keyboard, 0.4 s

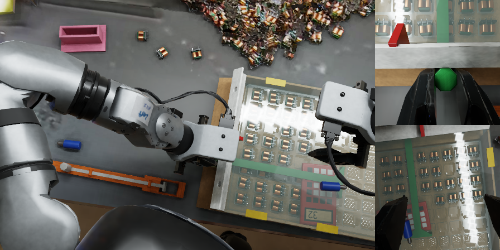R 202 582 133, -48 87 12, 28 1 96, 79. L 47 676 105, 57 81 -12, -20 0 -98, 18. Camera 724, 0 97 23, 100 0 0

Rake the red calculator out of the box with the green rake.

L> a6 r1 s4 x18
